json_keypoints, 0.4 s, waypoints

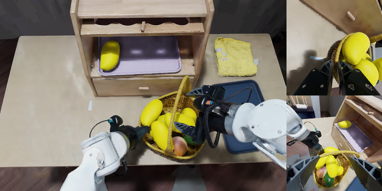R 362 -120 297, 40 55 -73, 89 -42 16, 78. L 359 -1 78, 45 -42 -79, 24 -80 56, 11. Camera 149 1 870, 41 -1 -91, -1 -100 1
{"right": {"points": [314.0, -186.3, 384.5, 317.9, -98.9, 288.7, 405.6, -140.7, 304.8]}, "left": {"points": [305.4, 49.0, 173.0, 363.2, -13.0, 86.6, 355.8, 11.3, 69.7]}}

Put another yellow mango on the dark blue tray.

{"right": {"points": [293.0, -213.4, 300.5, 297.9, -149.9, 187.3, 388.3, -170.3, 223.4]}, "left": {"points": [305.4, 49.0, 173.0, 361.9, -8.8, 83.7, 357.1, 7.1, 72.6]}}
